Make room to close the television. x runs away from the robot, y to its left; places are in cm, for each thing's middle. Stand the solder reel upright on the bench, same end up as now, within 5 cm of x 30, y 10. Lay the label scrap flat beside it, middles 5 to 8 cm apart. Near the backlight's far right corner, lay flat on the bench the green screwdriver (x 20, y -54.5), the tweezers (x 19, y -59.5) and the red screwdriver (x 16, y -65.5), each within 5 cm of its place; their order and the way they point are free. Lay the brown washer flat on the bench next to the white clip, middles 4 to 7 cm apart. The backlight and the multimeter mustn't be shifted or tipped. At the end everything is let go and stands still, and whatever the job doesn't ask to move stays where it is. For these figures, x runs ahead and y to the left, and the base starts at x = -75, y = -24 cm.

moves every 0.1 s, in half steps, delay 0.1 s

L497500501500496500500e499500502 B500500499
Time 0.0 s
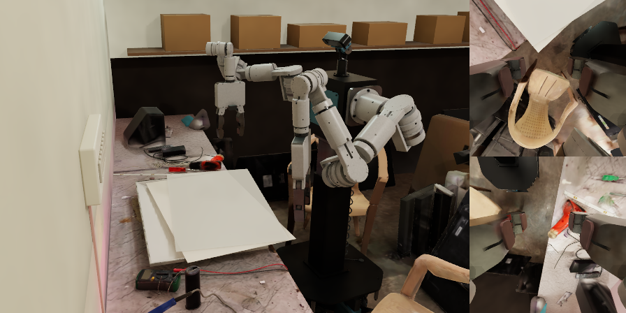C520 R496673810500600498407499463101e499612875 L562676598507600504533494594102e598633584 E500545

R502502496 L488504504498488499500e492500508
R502500496 L475508503496476498500e486498512
L464512503494464498500e482496516
L457514499493454497500e478496521
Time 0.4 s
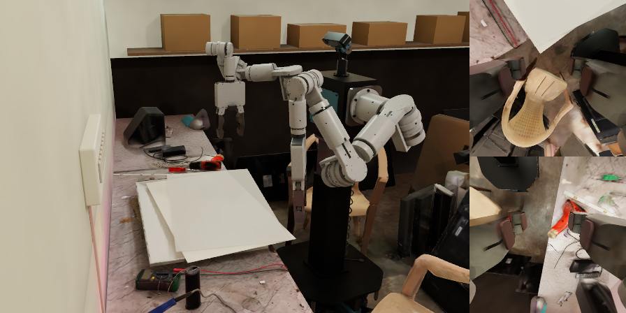C520 R496673810500600498407499463101e499612875 L559678598508600503519496598102e597633585 E500545

L450518496489446495500e474494526
L444522490484440498500e470492531
L442522483479434498500e468494535
L442522474476430501500e467492538
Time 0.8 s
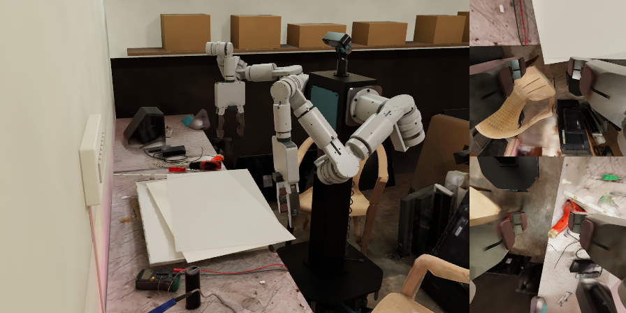C520 R496673810500600498407499463101e499612875 L548682594510599496475507597102e591632590 E500545

L441518465470428505500e467490538
L442514457466428508500e466488540
L443506448463432511500e467486543
L446496441460434514500e466484545
